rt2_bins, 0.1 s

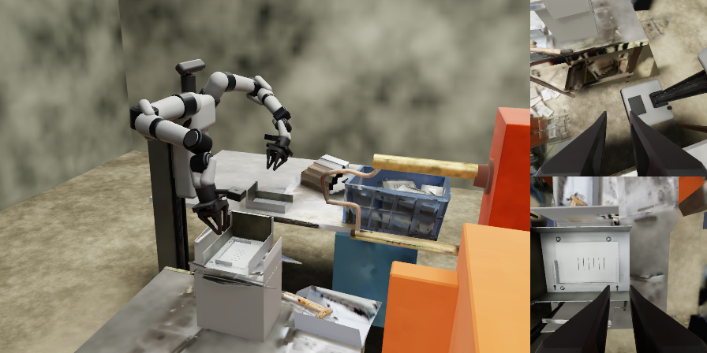R 399 -588 351, 33 -1 -94, -1 -100 0, 24. L 326 39 324, -18 -66 -73, -97 26 0, 29. Camera 928 -1647 938, -33 88 -34, 94 35 0

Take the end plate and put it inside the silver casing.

1 128 128 128 128 128 128 186 128 128 128 128 128 128 171
